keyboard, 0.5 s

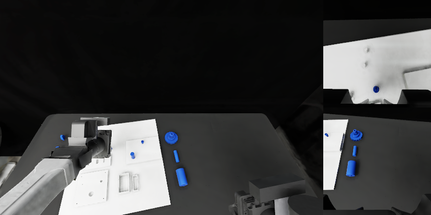R 218 456 41, -12 72 68, 99 1 17, 49. L -219 572 250, 2 78 63, 100 -1 -2, 27. Camera 621, 1 76 65, 100 -2 0

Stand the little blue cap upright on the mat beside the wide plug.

R> x1 L> d1 f22 w9
